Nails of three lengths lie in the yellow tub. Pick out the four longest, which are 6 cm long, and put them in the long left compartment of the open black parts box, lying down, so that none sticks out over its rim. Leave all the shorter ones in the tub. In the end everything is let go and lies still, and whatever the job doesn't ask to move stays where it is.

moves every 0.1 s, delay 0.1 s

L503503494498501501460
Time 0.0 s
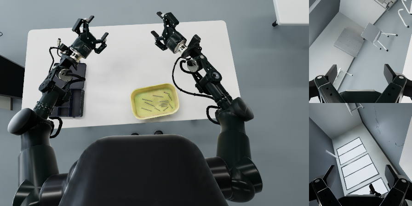C581 R505666366437512577529412537089e577652261 L450667365555503583458415532088e404642251

L506505488496501503460
L510509478493502505460
L513512471491504506460
L514514468491504506469
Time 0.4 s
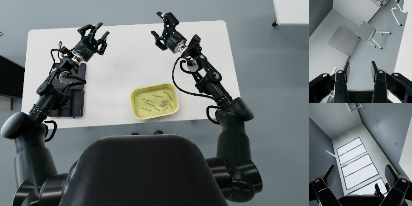C581 R505666366437512577529412537089e577652261 L454669358557512581463416539037e399641248

L513514468491503506484
L514514468490504506500
L514513468490504507500
L514513469491504507500
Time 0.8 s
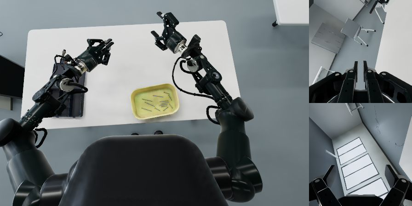C581 R505666366437512577529412537089e577652261 L460675345559529576472419552013e393638243

L514513469491504506500
L514514469490503506500
L515513469490503506500
L515512470491504506500
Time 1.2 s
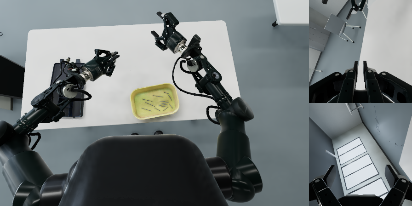C581 R505666366437512577529412537089e577652261 L466681333559545568482426564013e390635241

L515512470491504506500
L515513470491504507500
L515513470491504506500
L516513470491504506500
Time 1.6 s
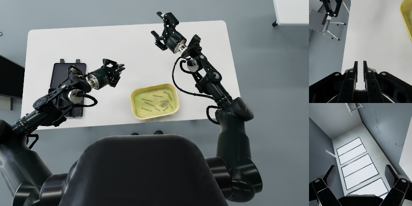C581 R505666366437512577529412537089e577652261 L471687320557559558493434575013e389633242

L516514469491504506500
L517513470491504506500
L516514470491504506500
L517514470491505506500
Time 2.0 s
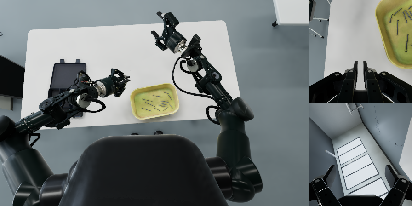C581 R505666366437512577529412537089e577652261 L477693307553571546502445583013e392633245

L516515471491504506500
L517515471491504506500
L517516470490505506500e516477528
L515515473491504506500
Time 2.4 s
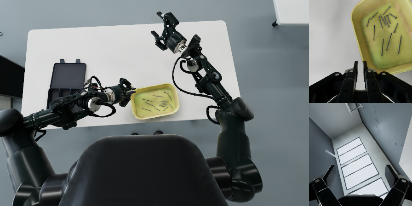C581 R505666366437512577529412537089e577652261 L483700294548582531511459591013e397632251

L511515479494504507500
L512517478493505507500
L512517479493504506500
L508511488496503504500
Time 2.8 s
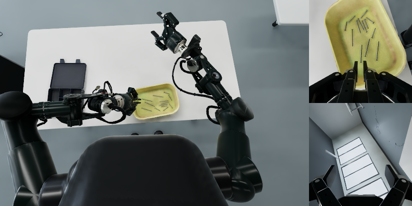C581 R505666366437512577529412537089e577652261 L488708283542589518519472594013e406623262

L506512492496502503500
L504514492495502504500e519492511
L504514491496502503500e520489511
L503509497499502503500
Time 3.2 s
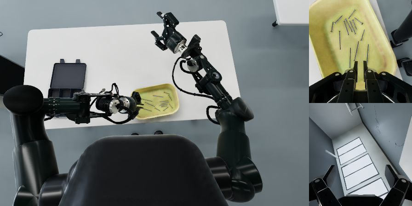C581 R505666366437512577529412537089e577652261 L491713278538592510522480595013e413621266

L502508497498501502500
L502507496498501502500
L501507496498501502500e515489507
L501507495497501501500e517486507
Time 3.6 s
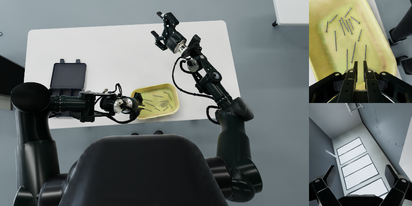C581 R505666366437512577529412537089e577652261 L492716277536593507524484596013e418620268

L501505501499501502500
L501505499
L501503498
Le506495502
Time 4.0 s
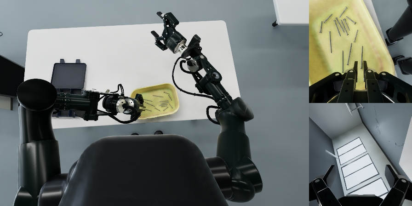C581 R505666366437512577529412537089e577652261 L492718276535594504525486596013e422617269

Le505494502
L499499502
hold
hold
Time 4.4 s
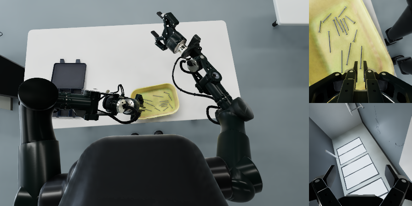C581 R505666366437512577529412537089e577652261 L492719275534594504525487596013e424616270

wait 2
L507514501495502504500
L513527501489504507500
L514521501492503505500
L507515501497502503500
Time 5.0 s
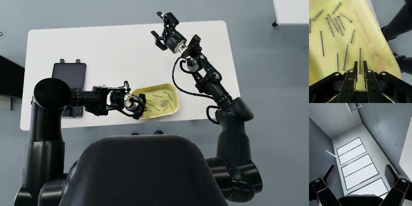C581 R505666366437512577529412537089e577652261 L495725276529596495528497596013e432619271

L501516498498501502500
L500513498
L501509498
L501504499499500500487
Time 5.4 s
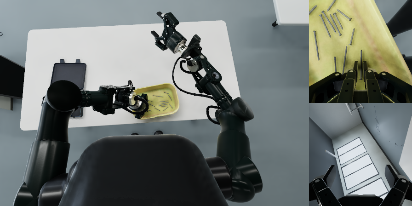C581 R505666366437512577529412537089e577652261 L496730276526596492529500596013e437622270

L500502499499500500487
L499502499
L499502499
L499502499
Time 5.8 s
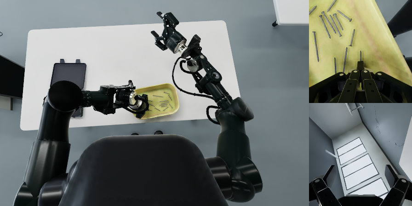C581 R505666366437512577529412537089e577652261 L496730276527596492529500596002e437622270

L499502499
L498487499
L496473499
L487461504501498500499
L475457506501495500499
L464462509502488500499
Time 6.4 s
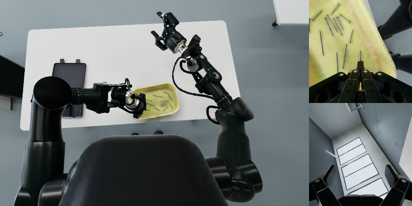C581 R505666366437512577529412537089e577652261 L492719275526596491528501596002e431614271

L458468511502483501499e460465491
L459477508501483501499e469468490
L464482509502485501499
L466487507502486501499
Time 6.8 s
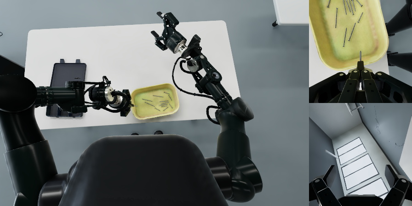C581 R505666366437512577529412537089e577652261 L477707278526597499506499600002e417601268

L465489507502486501499
L465490506501486500499e482478486
L465491505501486501499e486476486
L464491508502486502499
